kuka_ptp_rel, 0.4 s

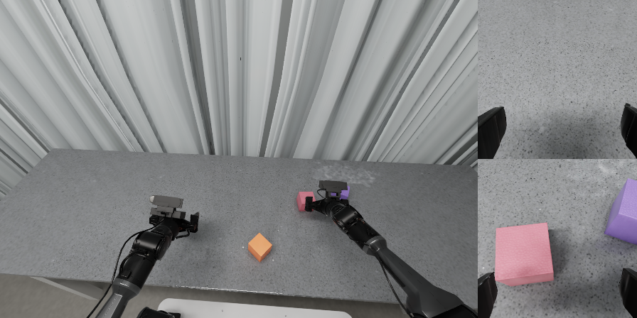R joints 16 83 -60 -31 34 45, 390 -238 104, 68 -5 -73, -6 -100 2, 99. L joints -11 57 -46 4 34 -10, 284 274 159, 76 -9 -64, -11 -99 1, 98. Camera -52 62 780, 70 4 -71, 5 -100 0

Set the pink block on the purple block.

R: PTP_REL {A1 1.46, A2 -0.40, A3 0.23, A4 2.07, A5 -0.36, A6 -2.91}
R: GRIP(99.8)
L: GRIP(99.8)
